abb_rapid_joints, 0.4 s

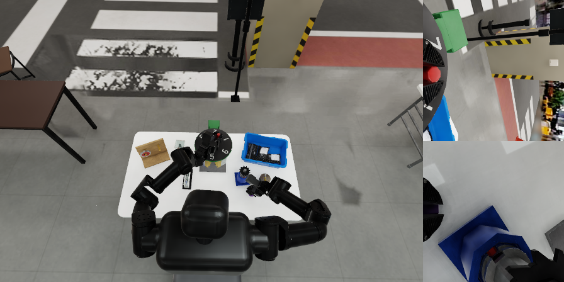R joints -31 -66 66 -104 -33 33 24, 365 -272 26, 20 38 -90, 88 -47 0, 12. L joints -43 20 -44 -107 57 45 32, 596 -58 347, 81 -47 -35, -49 -87 1, 18. Camera -106 -16 1473, 51 0 -86, 2 -100 1
T_ROB_R: MoveAbsJ [-30.7,-66.2,66.3,-103.7,-33.2,32.6,23.6], vmax, fine, tool0;
T_ROB_R: g_MoveTo 11.9;
T_ROB_L: MoveAbsJ [-42.6,20.5,-44.4,-106.8,56.5,45.0,32.4], vmax, fine, tool0;
T_ROB_L: g_MoveTo 18.0;

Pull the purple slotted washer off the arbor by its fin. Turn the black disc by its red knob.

T_ROB_R: g_MoveTo 0.0;
T_ROB_L: MoveAbsJ [-42.7,20.8,-44.3,-106.8,56.5,45.0,32.5], vmax, fine, tool0;
T_ROB_L: g_MoveTo 12.9;
